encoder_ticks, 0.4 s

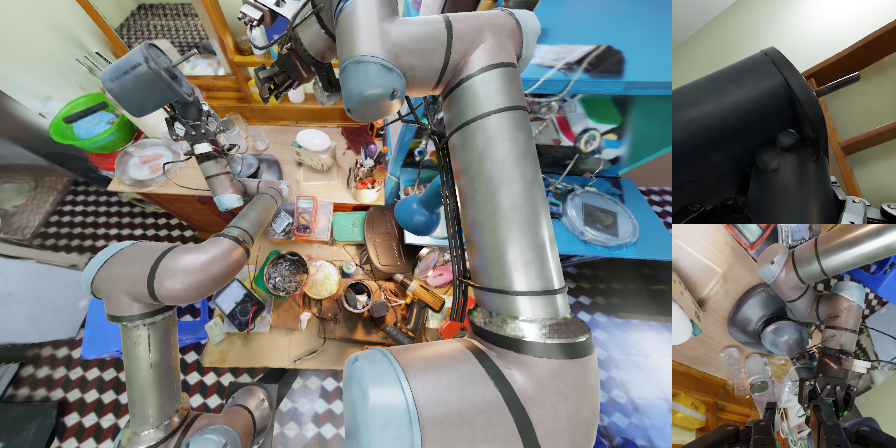R joints 98 -57 38 -99 -51 -26, 737 150 515, 27 68 -68, -75 60 29, 30. L joints 87 -33 64 -251 -70 210, 834 440 432, 74 31 59, 50 -85 -18, 62. Camera 305 -13 790, 41 3 -91, 3 -100 -2
3165,1403,2479,927,1467,1754,30,3034,1678,2773,-809,1256,4436,62

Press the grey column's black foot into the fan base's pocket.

3165,1403,2479,927,1467,1754,30,3038,1694,2745,-810,1249,4440,22
